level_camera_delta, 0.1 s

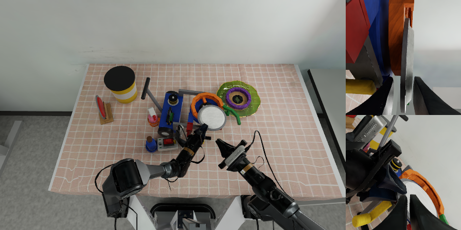R 173 724 259, -56 15 81, 55 -67 50, 3. L 128 783 346, 57 8 82, 5 -100 6, 20. Camera 947, -2 88 47, 100 2 0

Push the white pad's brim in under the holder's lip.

R501506514517504482501 L498498499498499501501
